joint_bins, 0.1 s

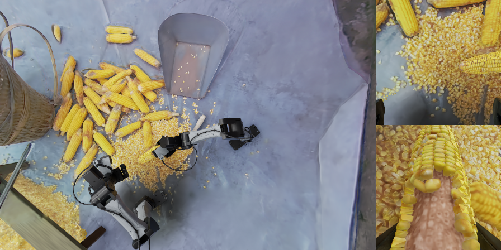R joints 64 115 76 -8 -3 -32, 226 125 74, 26 64 -73, 94 -1 33, 61. L joints 8 68 86 -85 11 19, 233 350 271, 40 -14 -91, -24 -97 4, 98. Camera 22 60 1320, 18 -12 -98, -57 -82 0

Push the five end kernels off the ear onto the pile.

133 128 123 137 144 125 51 131 131 133 125 128 128 255
